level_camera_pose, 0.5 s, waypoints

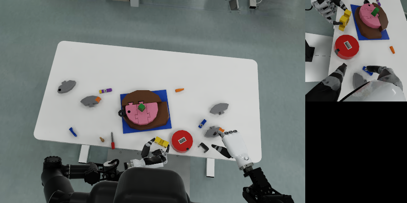R 279 1046 208, -62 72 32, 9 -34 94, 37, tips 15 123 189, 17 178 205, -4 127 155, -24 136 149, -45 144 144. L 58 1136 214, 42 17 89, 90 4 -44, 63, tips 3 93 201, 2 186 214, 23 124 157, 41 135 149, 59 146 140. Camera 1223, 2 94 34, 100 -2 0
R570761302438572532509466594037t500500500i500500500m500500500r500500500l500500500 L514784304542517589590504456063t500500500i500500500m500500500r500500500l500500500

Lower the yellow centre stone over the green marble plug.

R570761302438572532509466594041t500501500 L520765309563460567576550459019
